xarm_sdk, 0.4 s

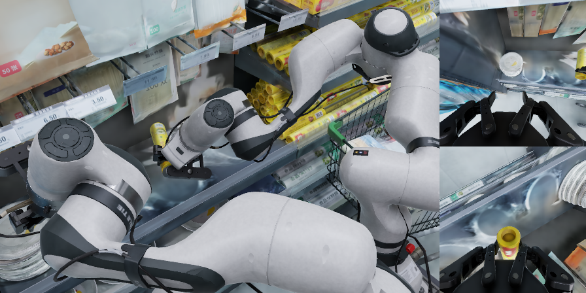R 533 -41 160, 56 10 -82, 37 86 36, 48. L 367 325 364, 49 12 -86, 9 -99 -9, 71. Camera -264 384 1052, 58 -45 -68, -61 -79 0
right.set_servo_cartesian([532.9, -41.4, 160.2, 156.3, 26.4, 145.9])
right.set_gripper_position(461)
left.set_servo_cartesian([367.1, 325.5, 364.4, -174.0, -29.6, 2.1])
left.set_gripper_position(680)

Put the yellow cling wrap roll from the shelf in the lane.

right.set_servo_cartesian([523.3, -99.1, 189.9, 156.2, 28.5, 133.0])
right.set_gripper_position(76)
left.set_servo_cartesian([367.2, 325.3, 364.6, -174.0, -29.6, 2.2])
left.set_gripper_position(689)
